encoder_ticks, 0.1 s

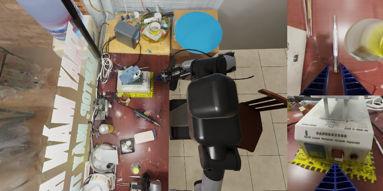R joints 45 -27 3 -110 36 -16 -37, 221 -312 53, 89 15 -42, 17 -99 0, 0. L joints -1 53 -2 -91 52 64 90, 339 449 18, 33 -2 -94, -5 -100 0, 26. Camera 322 78 1220, 0 -22 -98, -100 2 0
2565,1745,2084,799,2452,1872,1632,0,2034,2648,2031,1016,2638,2771,3074,26

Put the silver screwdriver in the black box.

2565,1745,2084,799,2452,1872,1632,0,2015,2630,2013,1056,2627,2752,3088,25
